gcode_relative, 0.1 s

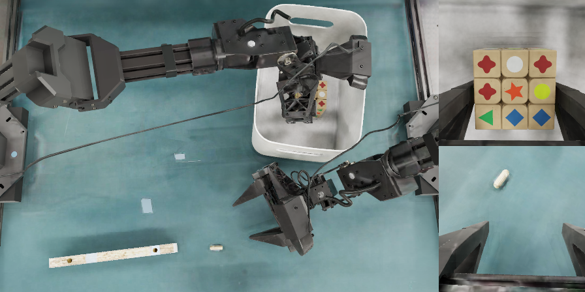R -135 -49 44, -30 82 -49, 88 43 19, 61. L 100 -176 54, -5 -36 -93, -99 11 1, 56. Camera -169 -9 810, 22 1 -97, -2 -100 -1

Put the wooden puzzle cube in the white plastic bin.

T1 G91 G1 X0.1 Y-0.3 Z-0.3
T2 G91 G1 X0.4 Y-0.4 Z-2.1 A0.0 B0.0 C0.0 S40.1
